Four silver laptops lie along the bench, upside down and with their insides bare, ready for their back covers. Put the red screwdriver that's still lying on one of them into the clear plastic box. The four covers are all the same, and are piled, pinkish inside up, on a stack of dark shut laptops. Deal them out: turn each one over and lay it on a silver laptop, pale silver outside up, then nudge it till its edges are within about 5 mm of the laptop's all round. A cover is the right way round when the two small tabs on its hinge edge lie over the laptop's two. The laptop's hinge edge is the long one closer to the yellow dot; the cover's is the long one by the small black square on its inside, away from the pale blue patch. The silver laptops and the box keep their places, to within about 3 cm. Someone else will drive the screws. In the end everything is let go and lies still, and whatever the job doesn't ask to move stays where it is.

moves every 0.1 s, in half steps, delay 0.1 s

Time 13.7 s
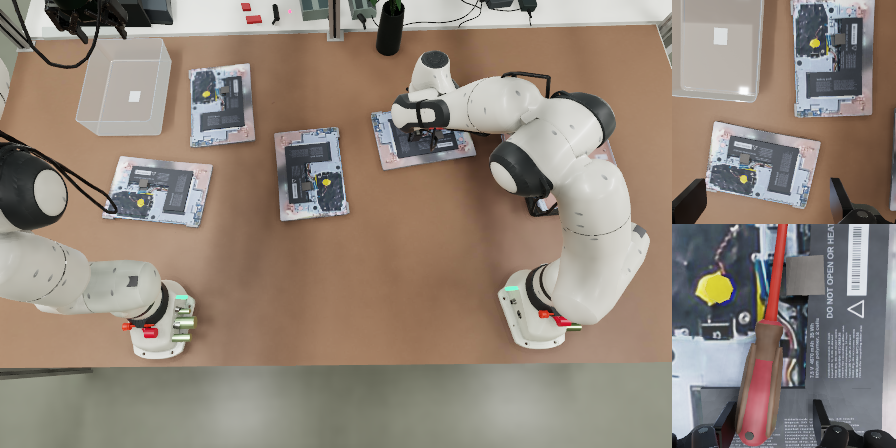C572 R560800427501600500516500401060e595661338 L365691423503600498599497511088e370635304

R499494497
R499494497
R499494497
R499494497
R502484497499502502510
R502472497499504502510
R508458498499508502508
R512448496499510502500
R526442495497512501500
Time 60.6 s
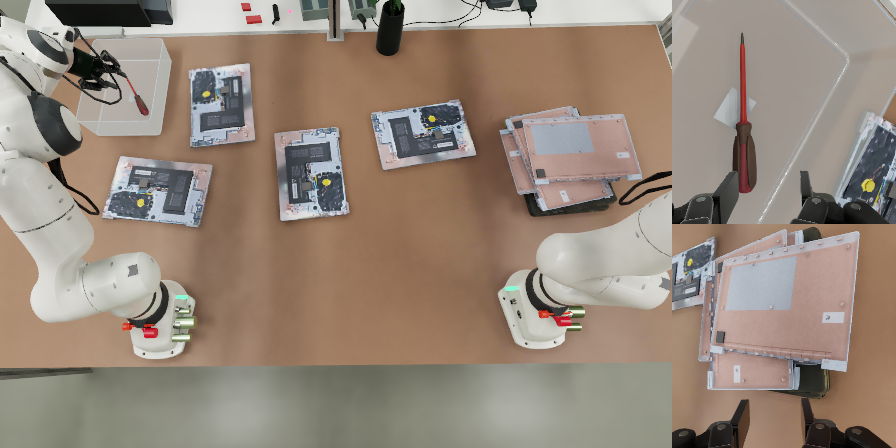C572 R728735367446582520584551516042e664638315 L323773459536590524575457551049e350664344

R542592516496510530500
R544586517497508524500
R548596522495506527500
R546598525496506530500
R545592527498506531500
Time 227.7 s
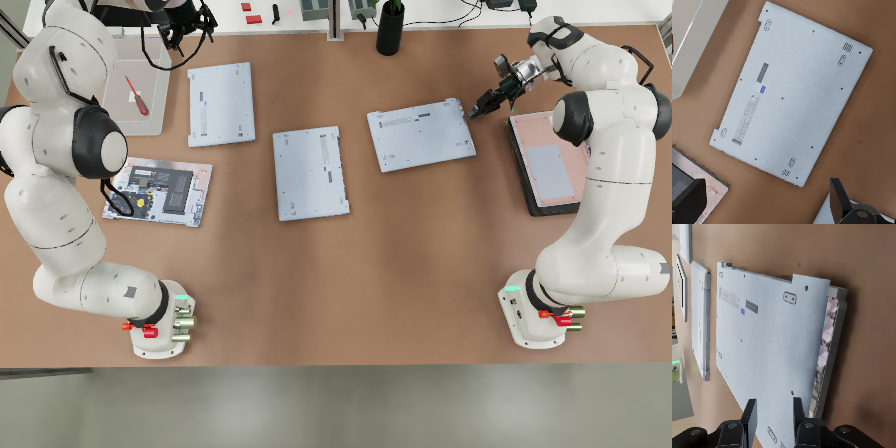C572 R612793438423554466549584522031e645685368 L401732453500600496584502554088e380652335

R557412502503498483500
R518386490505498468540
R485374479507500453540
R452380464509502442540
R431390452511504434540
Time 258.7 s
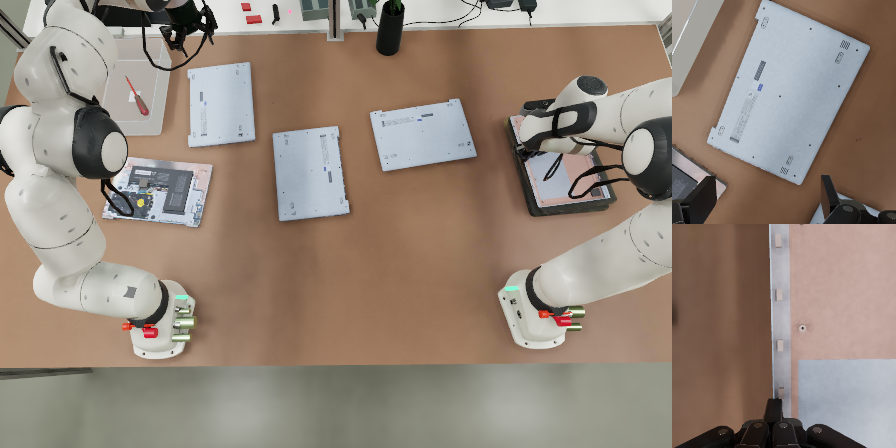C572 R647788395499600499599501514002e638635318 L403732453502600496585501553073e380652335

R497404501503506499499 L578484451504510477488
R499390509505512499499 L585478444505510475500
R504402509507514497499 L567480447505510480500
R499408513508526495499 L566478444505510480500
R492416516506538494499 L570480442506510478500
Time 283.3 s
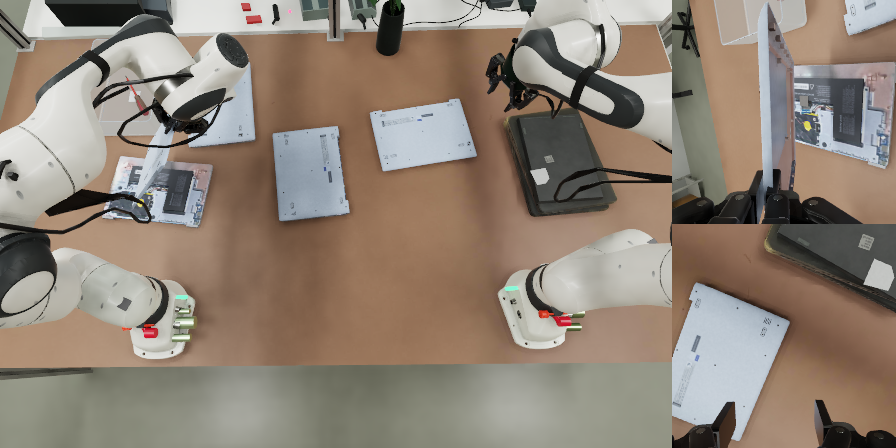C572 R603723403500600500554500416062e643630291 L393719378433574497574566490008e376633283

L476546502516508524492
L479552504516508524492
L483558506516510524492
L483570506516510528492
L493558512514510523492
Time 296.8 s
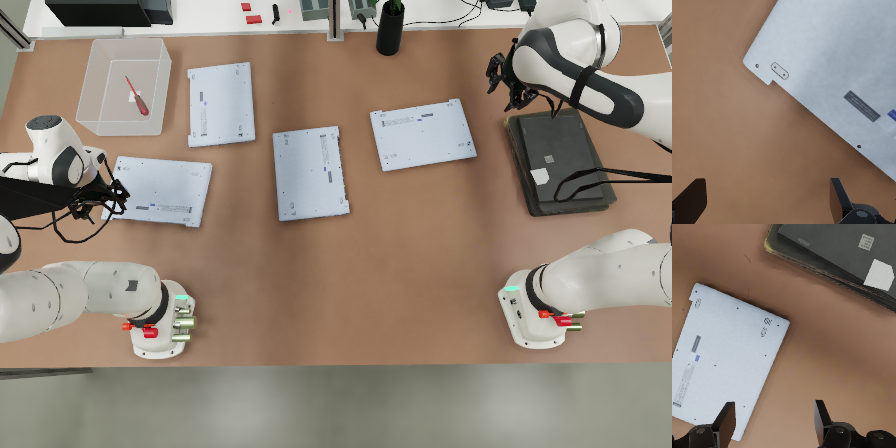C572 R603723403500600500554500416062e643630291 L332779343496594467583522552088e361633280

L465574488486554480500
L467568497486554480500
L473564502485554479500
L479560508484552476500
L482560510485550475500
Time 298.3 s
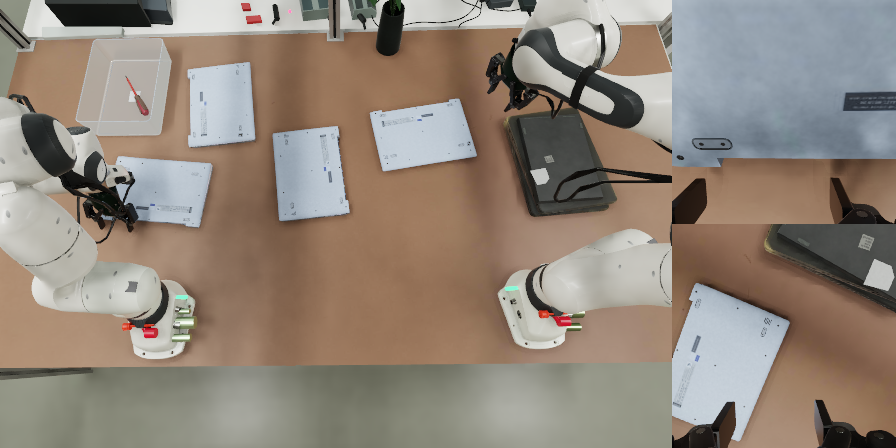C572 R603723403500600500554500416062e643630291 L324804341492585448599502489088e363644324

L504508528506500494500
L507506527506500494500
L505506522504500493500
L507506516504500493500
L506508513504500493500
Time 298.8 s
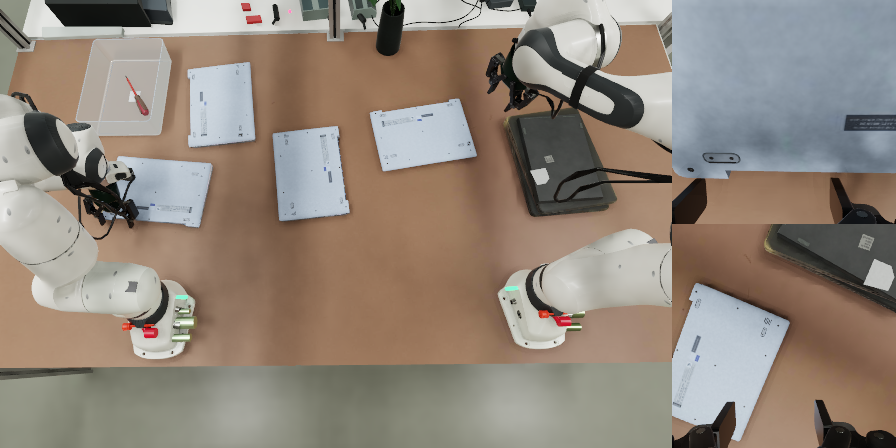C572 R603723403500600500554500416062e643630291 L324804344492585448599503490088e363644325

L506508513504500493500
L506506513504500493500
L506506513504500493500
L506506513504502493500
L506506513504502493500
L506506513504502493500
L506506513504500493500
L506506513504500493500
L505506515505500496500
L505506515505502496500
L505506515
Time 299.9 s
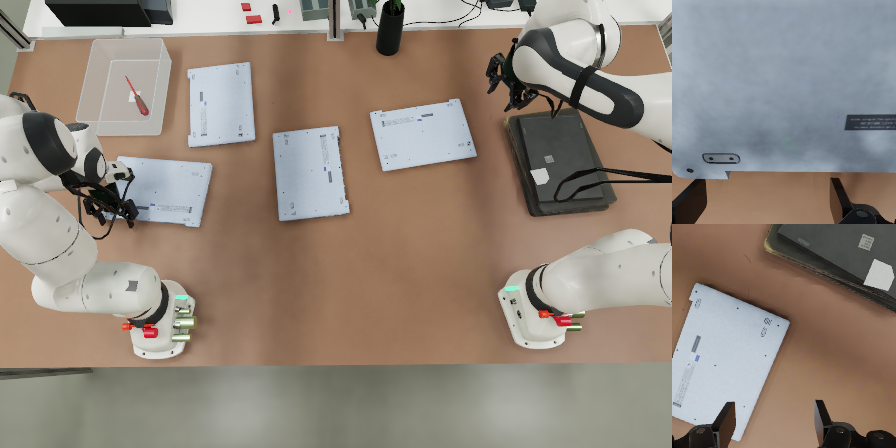C572 R603723403500600500554500416062e643630291 L324804343494585448599501490088e363644325

L505506515
L505506515
L505506515
L505506515
L505506515
L505506515
L505506515
L505506515
L505506515
L505506515
L505506515
L505506515
L505506515
L505506515
L505506515
L505506515
L505506515
L505506515
L506496506
L504488498
L503464490
L502440485
L509402489511510493500
L515374495519516488500
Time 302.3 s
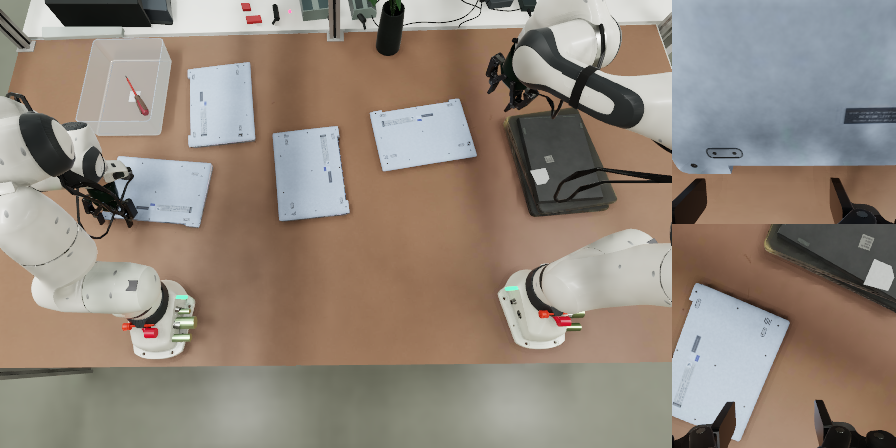C572 R603723403500600500554500416062e643630291 L324802344494586449599501489088e363643321

L531350507529526483500
L547340514536532479500
L561338523539536477500
L570340528541540478500
L575348534540542480500
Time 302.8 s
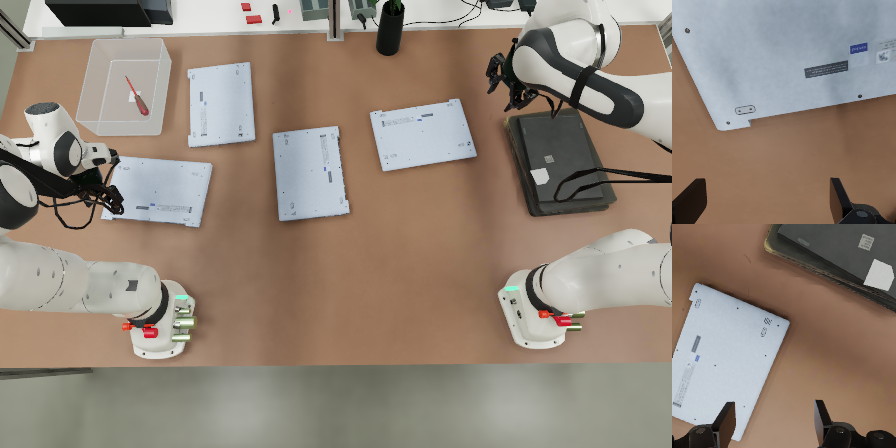C572 R603723403500600500554500416062e643630291 L327778350494593463596495473088e361634292

L580354538540542484500
L580360541538542488500
L581366544537542489500
L578374542534540490500
L572380539532538489500
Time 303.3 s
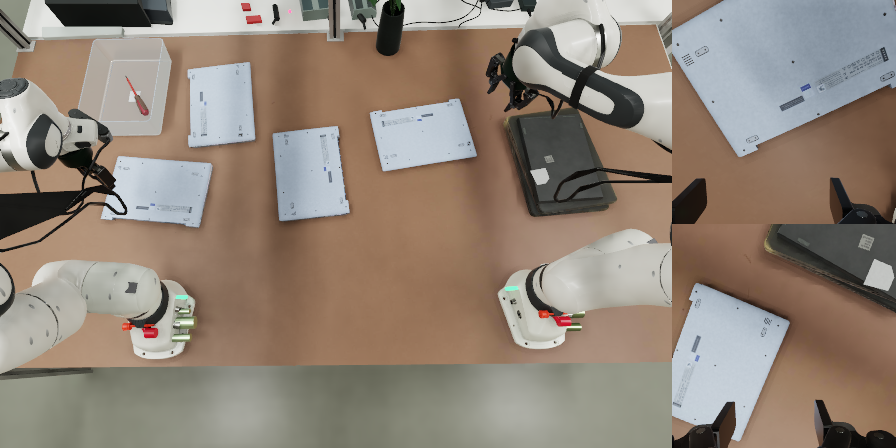C572 R603723403500600500554500416062e643630291 L338752361494599486585497448088e361636262

L557400529526532492500
L545416522520526493500
L530448509512516496500
L521474501508510495500
L515490495502504497500
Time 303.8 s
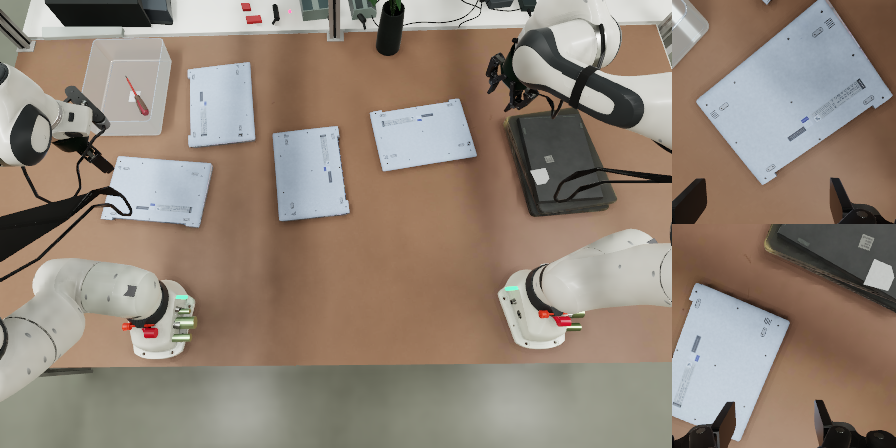C572 R603723403500600500554500416062e643630291 L345736368496600502575504434088e358641249

L511498493
L512500491
L512500491
L512500491
L511500493
L511500493
L510498492
L507498492
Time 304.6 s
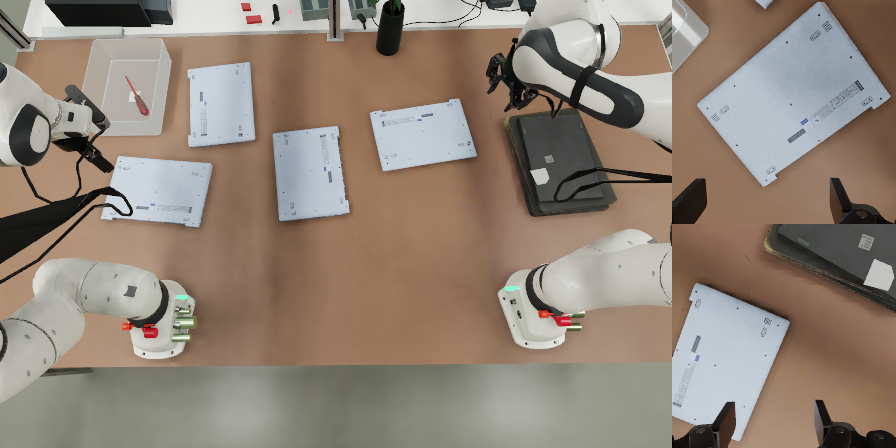C572 R603723403500600500554500416062e643630291 L346735368496600502574504433088e358641248

L507498492
L507498492
L507498492
L508498495
L508498495
L505500496
L505502496
L504502498
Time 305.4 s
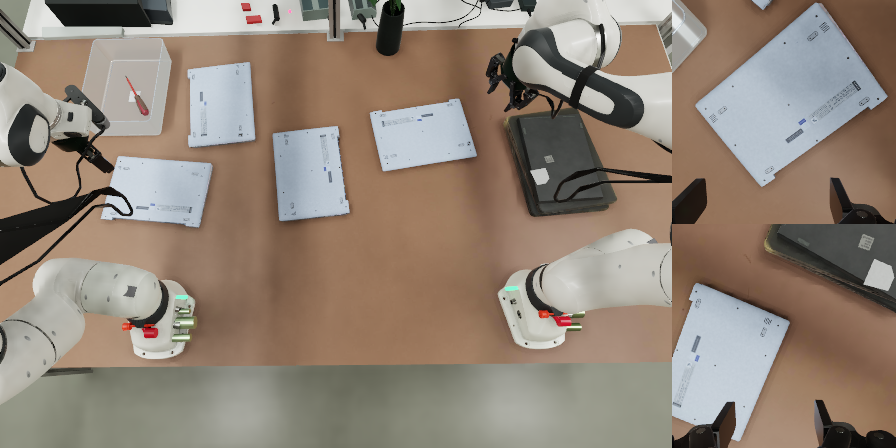C572 R603723403500600500554500416062e643630291 L347734368497600502574504433088e358642248

L504504498
L504504498
L504504498
L504504498
L504504498
L502504497
L502502497
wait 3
L486518512500496496460
L471534525500492496460
L455552540500486493460
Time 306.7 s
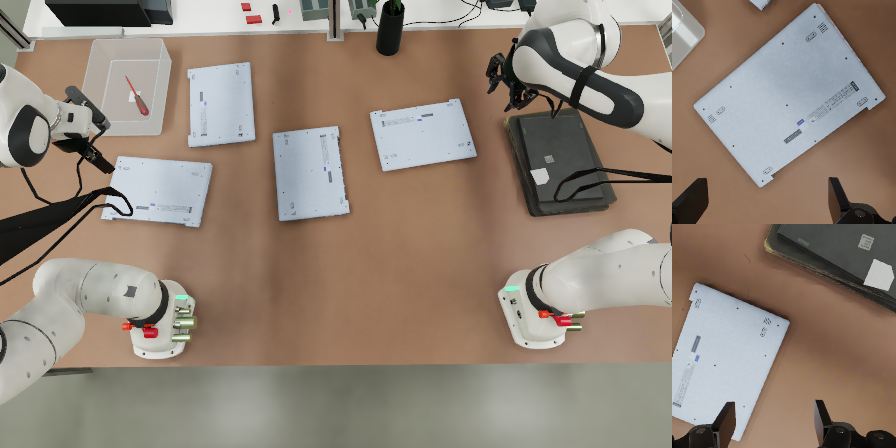C572 R603723403500600500554500416062e643630291 L346735367498600502575503434077e357641249

L444568555499484495460
L441572560498484496460
L435574566497486498460
L430572570497486498460
L425572574497486498460
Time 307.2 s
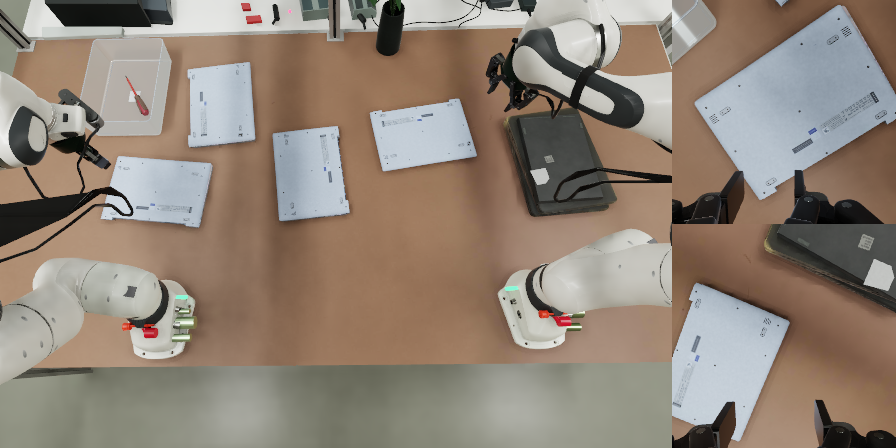C572 R603723403500600500554500416062e643630291 L339745373503600502581499441036e357638259

L435556561497488501469
L433560560496488502478
L432562562496488502487
L428570566497486501500
L434560556496490502500
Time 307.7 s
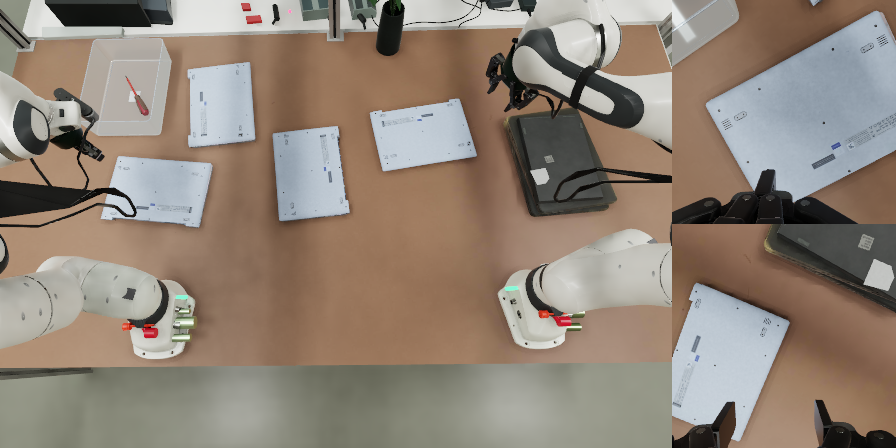C572 R603723403500600500554500416062e643630291 L332755381508600502585495448001e357634276

L429566556495488504500
L428570557495488504500
L428568557496488502500
L422576556495486504500
L419582557494484506500
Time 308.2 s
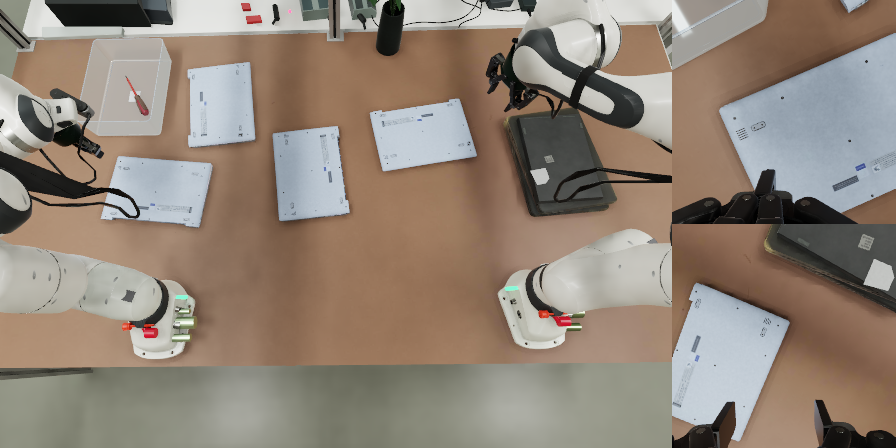C572 R603723403500600500554500416062e643630291 L325765388512599502589490455001e360635296

L424578552494486506500
L424586550492484505500
L423592547491482504500
L425598548490480501500
L439582536492486502500
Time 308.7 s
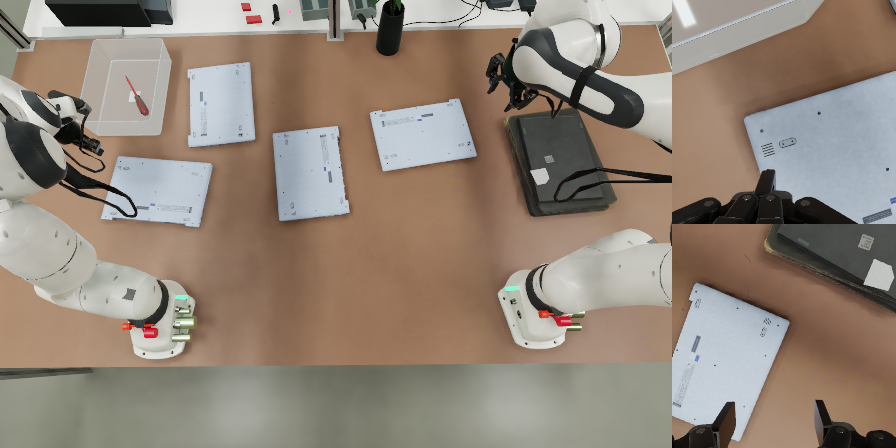C572 R603723403500600500554500416062e643630291 L316777396515599502593487466001e364640317

L446588531489482498500
L455590529490478494500
L459590529491474492500
L463590522490476494500
L469584516489480496500
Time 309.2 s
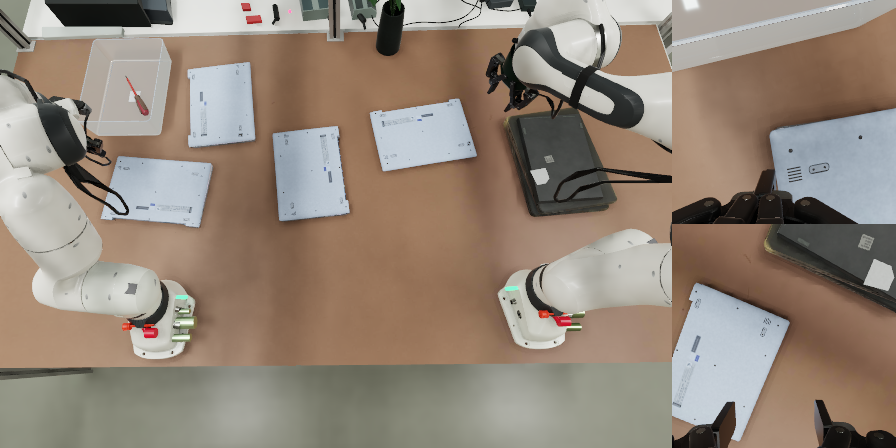C572 R603723403500600500554500416062e643630291 L311789401518598500596482479001e363649332

L477574514490482497500
L481562512490484497500
L488552509494486499500
L491544504494490499500
L493540503496492500500
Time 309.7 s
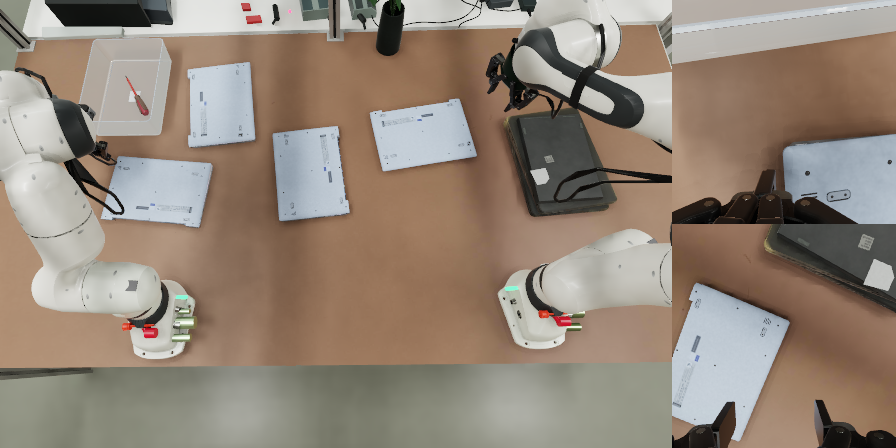C572 R603723403500600500554500416062e643630291 L310799402521598498597479487001e361656340

L495536501496494500500
L493534500497494501500
L493530500497494501500
L494524499498494503500
L491522499498494503500
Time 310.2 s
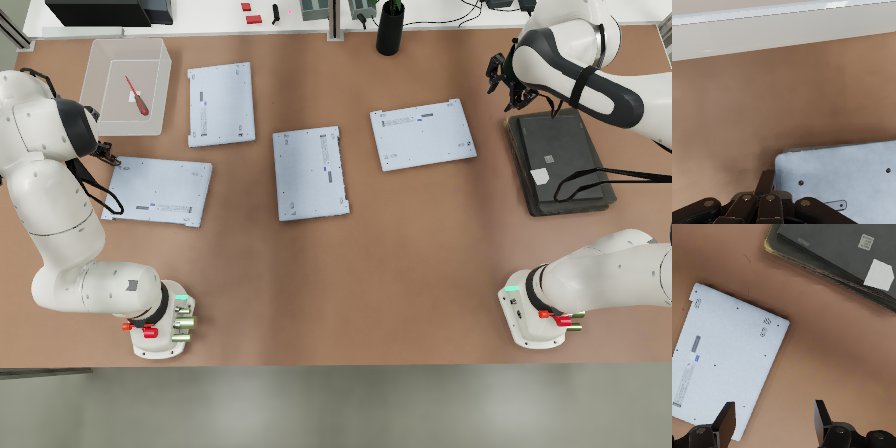C572 R603723403500600500554500416062e643630291 L312801403522598498597478487001e361658341

L489520498498494503500
L488520497498494503500
L488520497498494503500
L488520497498494503500
L488520497498494503500
L488520497498494503500
L489520498
L489518498
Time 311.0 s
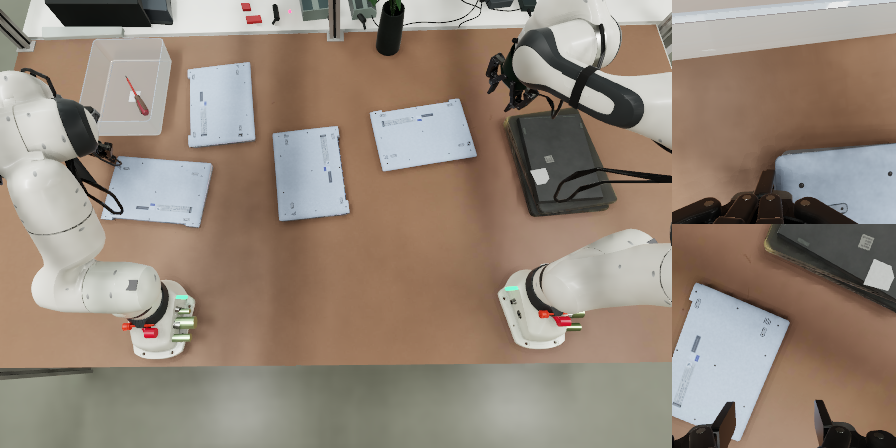C572 R603723403500600500554500416062e643630291 L312802403522598498597478489001e361658341

L493512500
L496504502
L497500505
L497496505
L497496505
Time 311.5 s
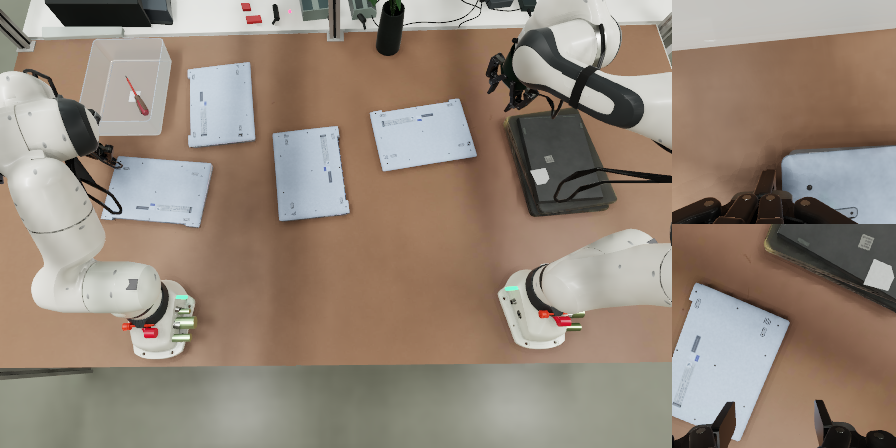C572 R603723403500600500554500416062e643630291 L311804402521598498597479490001e361659342

L497496505
L497496505
L497496505
L498498503
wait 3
L500500500500500500520
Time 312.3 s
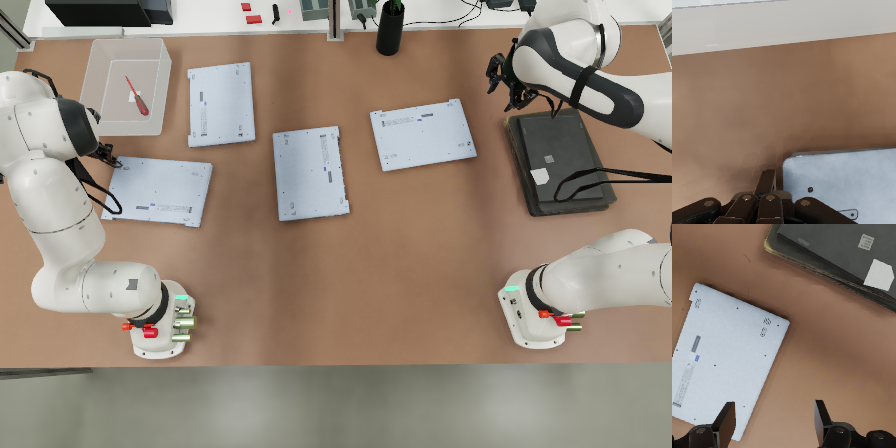C572 R603723403500600500554500416062e643630291 L311804402521598498597479490001e361659342

L500500500500500500520
L500500500500500500519
L503500499498502499510
L504500498
L505502499
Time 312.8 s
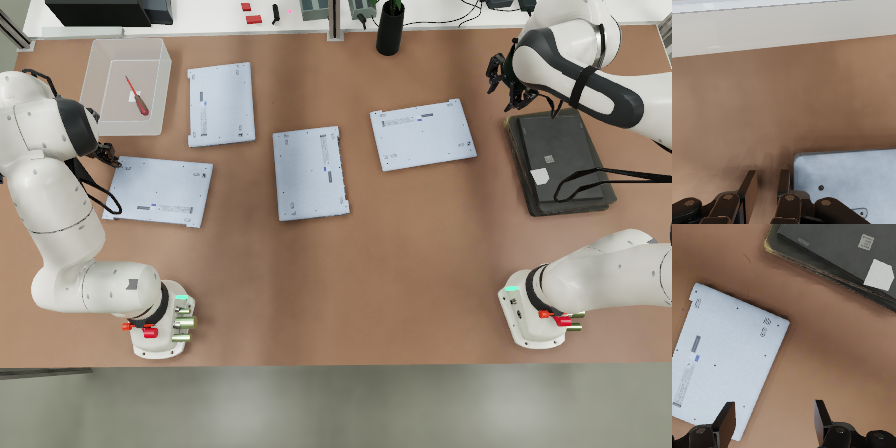C572 R603723403500600500554500416062e643630291 L310804403520598498597480490021e360659342

L505500499
L505500499
L504500498
L505500496
L505500496
L505500496
L505500496
L505500496
L505500496
L505500496
L505500496
L505502496
L504502498
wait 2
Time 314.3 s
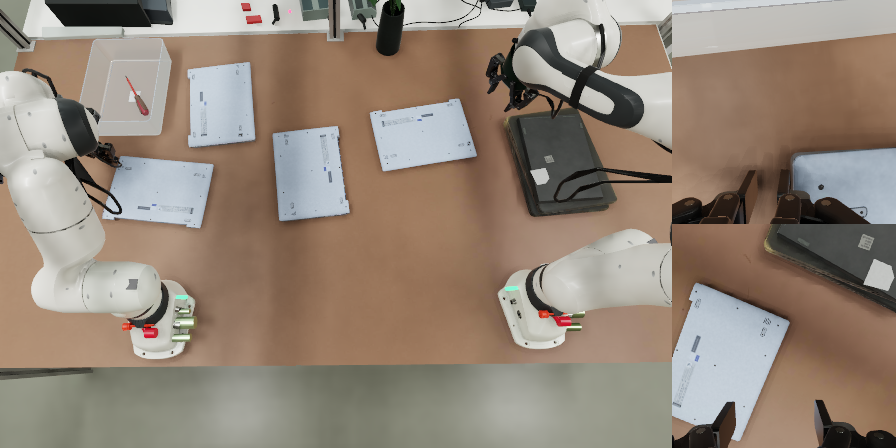C572 R603723403500600500554500416062e643630291 L310804403521598498597479489021e360659342

L491492499
L484484500
L477458500
L468434502
L483426497503510502540
L504422493508522502540
L544434482512532503540
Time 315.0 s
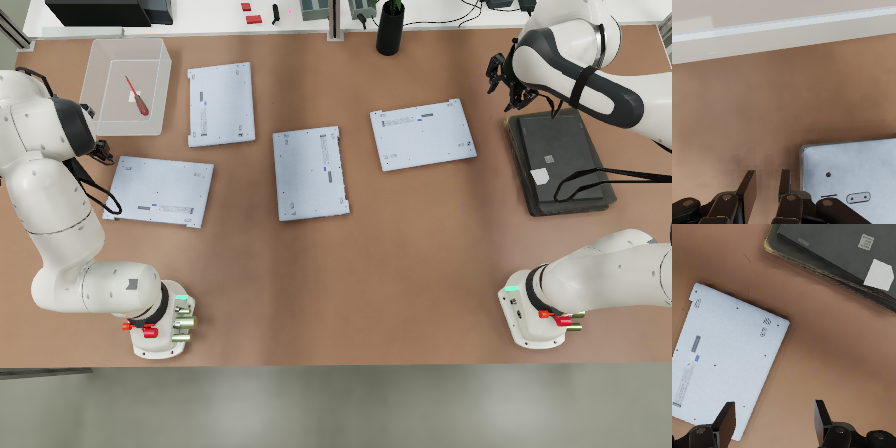C572 R603723403500600500554500416062e643630291 L308799403520598495597480486027e360657340

L572448469512538503540
L585462460512538503540
L591470454513536505540
L593474453513534505531
L596474453514534504523
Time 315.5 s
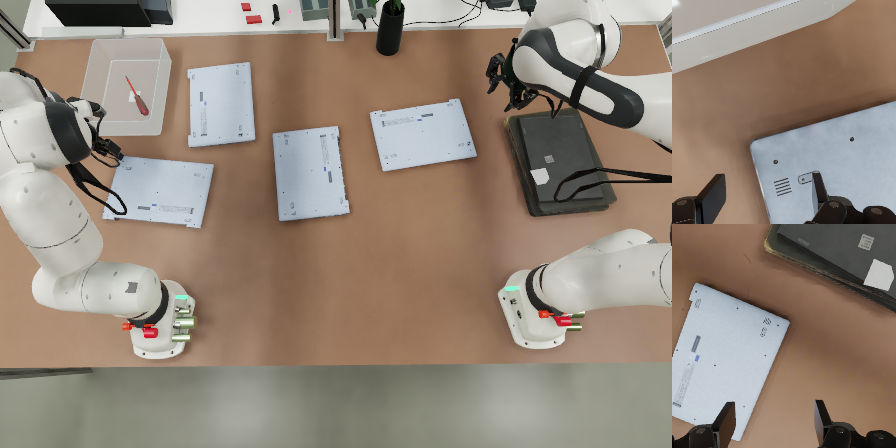C572 R603723403500600500554500416062e643630291 L321793400518598494592482464074e364650332

L575474461512526503514
L575476461514526504506
L576476459514526504500
L587478456514528504500
L573480464512524503500
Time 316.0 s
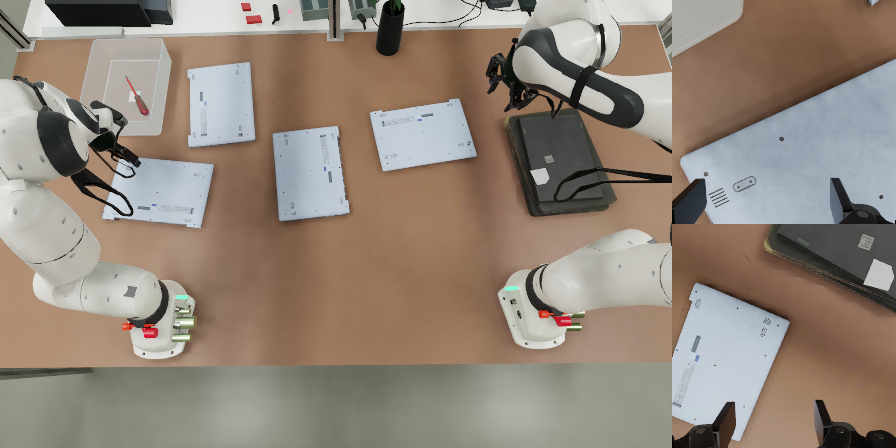C572 R603723403500600500554500416062e643630291 L334792395516599495586484451089e368644325

L575480464512524503500
L576482462512526503500
L585484460512528503500
L570484465512522503500
L573486464512524503500
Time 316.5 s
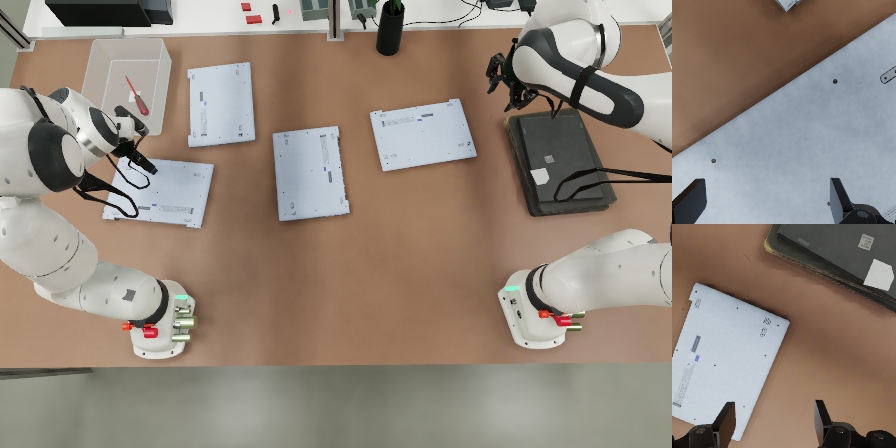C572 R603723403500600500554500416062e643630291 L350791389513599495577486437089e370640318

L574486463512526503500
L585488460512528503500
L569488467512524503500
L572490466512524503500
L573490464512526503500
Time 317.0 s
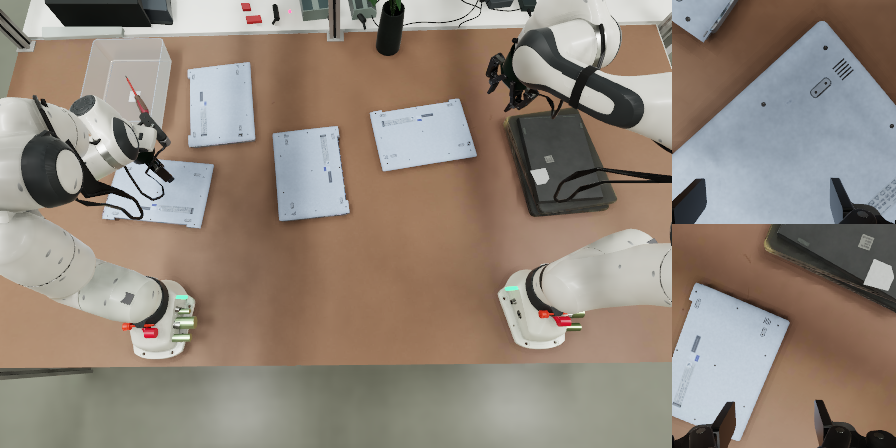C572 R603723403500600500554500416062e643630291 L363792385511599495567489427089e372638313

L584492462512530503500
L566492467511524502500
L568496468511528502500
L569498467510532503500
L571500468511534504500
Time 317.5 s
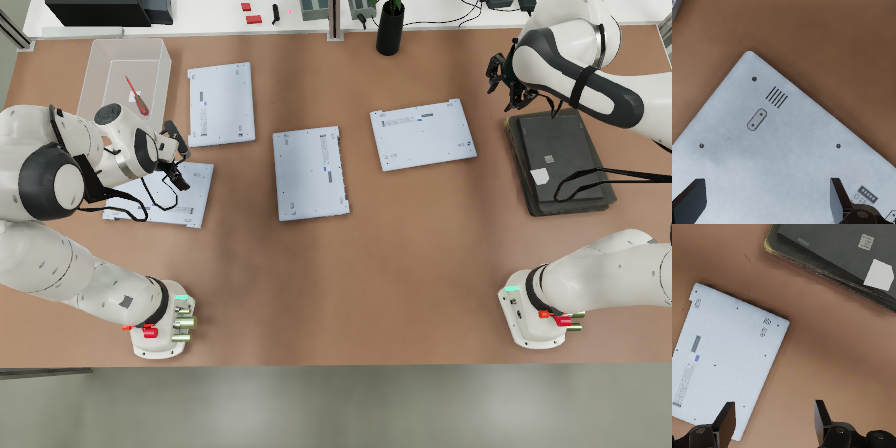C572 R603723403500600500554500416062e643630291 L378793379509600495553492416089e375637309

L577506465511542504500
L580510464511548504500
L557506471511538502500
L548512475510542503500
L541518478511546504500
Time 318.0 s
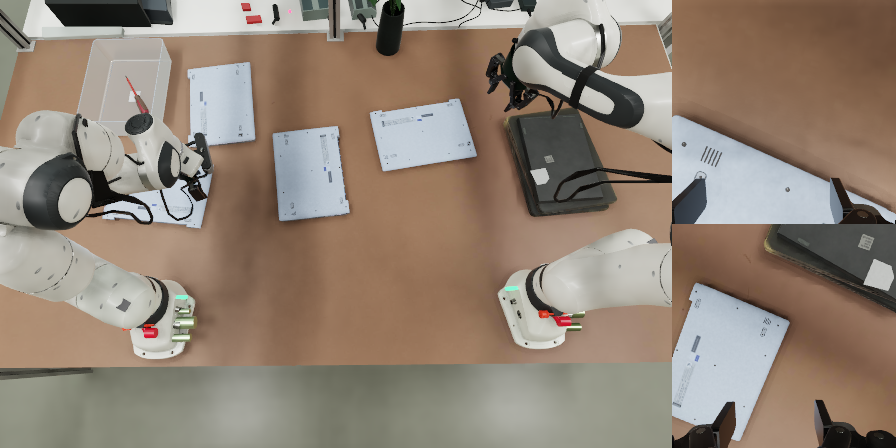C572 R603723403500600500554500416062e643630291 L393795374506600496531495405089e379637309

L536526482510552506500
L534534483509556508500
L524542487508556507500
L514548492508552507500
L498548499506538506500
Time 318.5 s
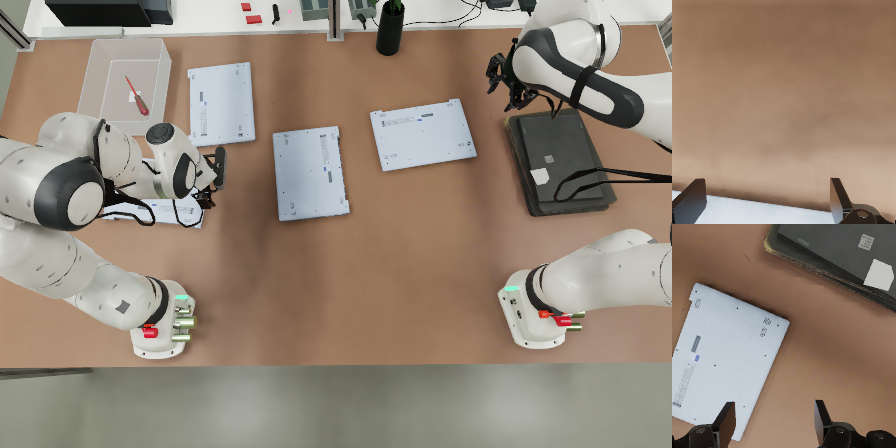C572 R603723403500600500554500416062e643630291 L400800370502600497502497400089e383639312

L485544505505522503500
L477538512506512501500
L477526514506506501500
L476514516505502499500
L477504514
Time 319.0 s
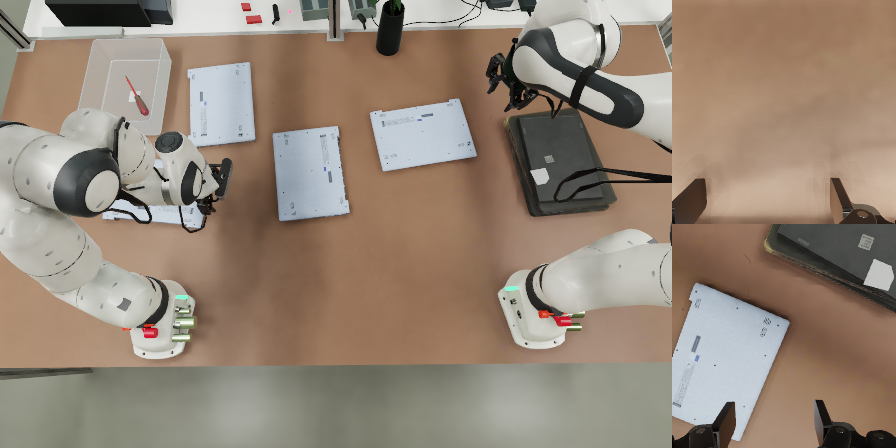C572 R603723403500600500554500416062e643630291 L399807369500600497490497401089e386642318

L476498516505502499500
L476496513507502500500
L477496512506502501500
L475496511506502501500
L478496510
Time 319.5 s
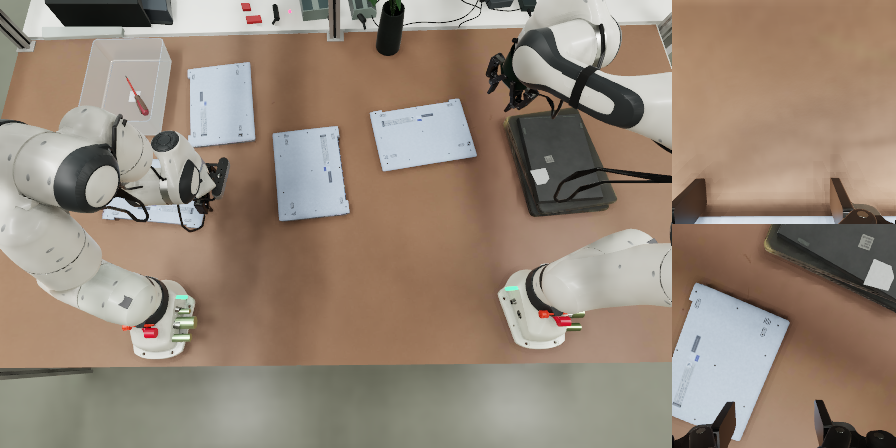C572 R603723403500600500554500416062e643630291 L397807370500600497490497401089e385643320

L478496510
L480496509
L480496509
L484498507
L486498503
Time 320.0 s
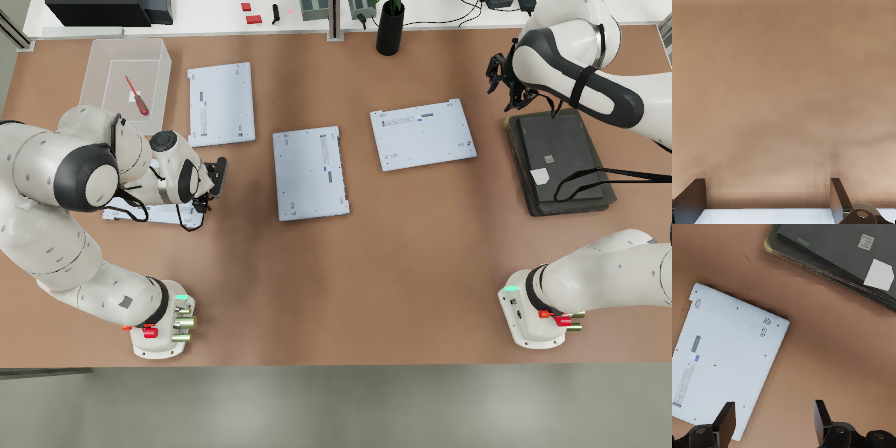C572 R603723403500600500554500416062e643630291 L396807371500600498490498401089e385643320

L489498503
L489498503
L489498503
L489498503
L489498503
L490498501
L491498499
L493498496
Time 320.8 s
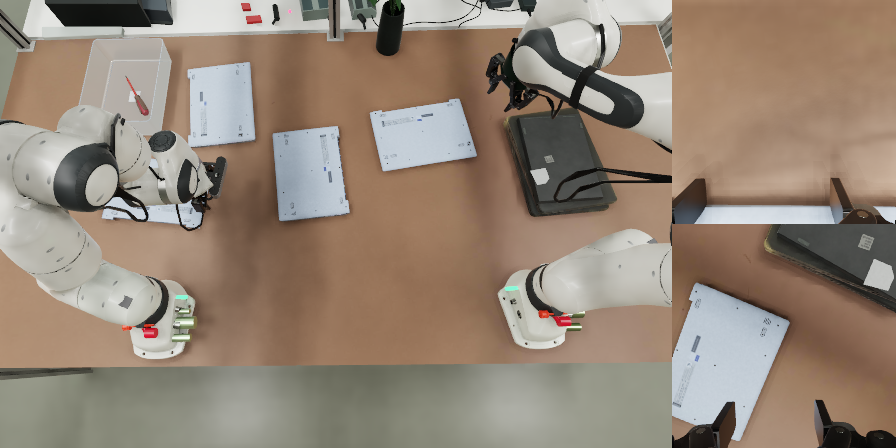C572 R603723403500600500554500416062e643630291 L395807371500600500489500401089e384643320

L495498497
L495498497
L495498497
L495498497
L495498497
L495498497
L498498496
hold
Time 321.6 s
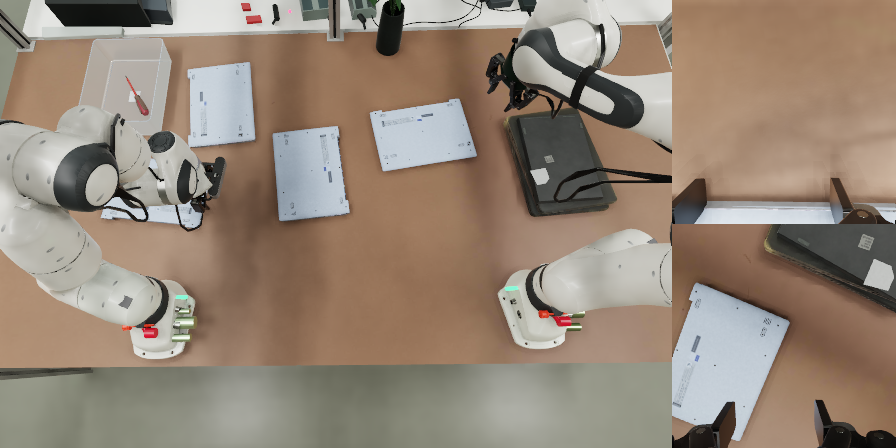C572 R603723403500600500554500416062e643630291 L394807371500600500489500401089e384642319

hold
L508492495
L515484495
L522462495
L529442494
L519410495499496497500
L509384493498492496500
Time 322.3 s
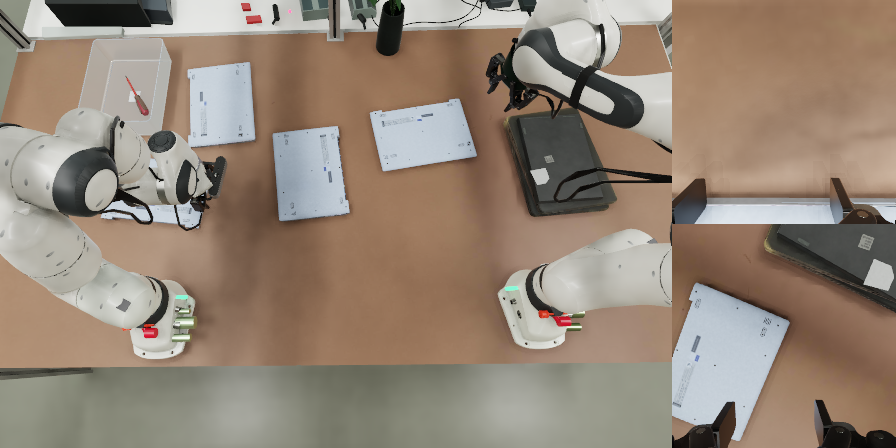C572 R603723403500600500554500416062e643630291 L395804372498600501487501401089e384641316

L481364493495490497500
L457354493495488497500
L436354494497486498500
L420358497497486498500
L409366497497486501500
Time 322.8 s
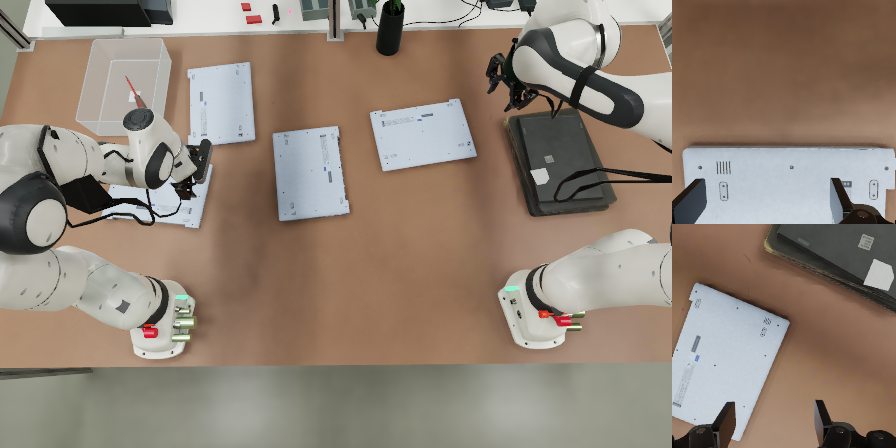C572 R603723403500600500554500416062e643630291 L389784374500600499491499400089e371634296

L402372500497486501500
L397376504498488503500
L393376511498490503500
L390378513497492505500
L384380514497492505500
